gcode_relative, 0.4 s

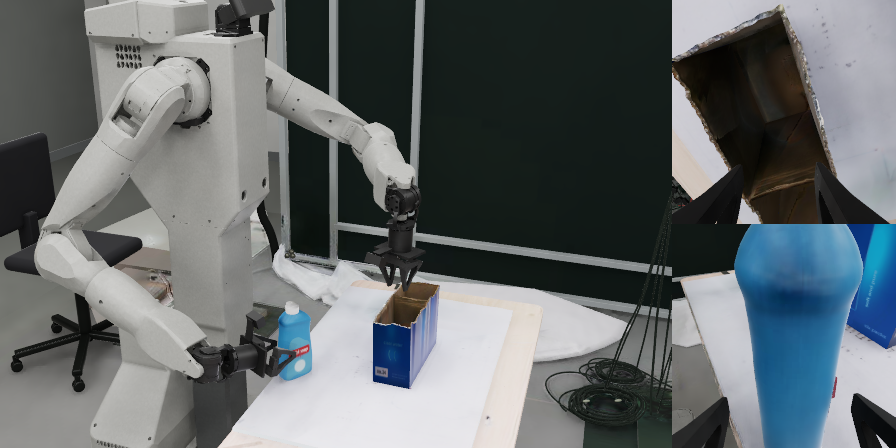R 316 -233 79, 48 86 -17, 87 -49 1, 75. L 554 -88 228, -2 -2 -100, -93 36 1, 42. Camera 986 -1642 965, -33 88 -34, 94 35 0

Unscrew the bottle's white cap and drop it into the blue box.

T1 G91 G1 X9.9 Y17.1 Z-2.9 A-0.1 B-0.4 C0.0 S70.3
T2 G91 G1 X-40.9 Y-19.0 Z7.1 A-0.7 B-0.1 C-7.1 S52.0
